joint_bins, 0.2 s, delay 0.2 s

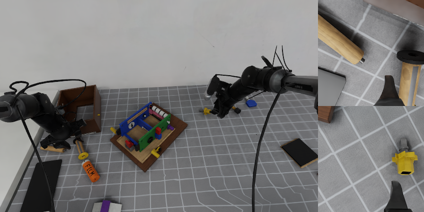R joints 10 121 -83 21 36 -69, 463 -170 63, 29 26 -92, 88 -46 15, 37. L joints 12 110 -60 -6 44 -18, 332 356 45, 6 -10 -99, 52 -84 12, 39. Camera 11 38 597, 66 2 -75, 0 -100 -3

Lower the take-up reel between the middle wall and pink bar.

128 128 128 128 128 128 95 128 130 129 128 124 128 101
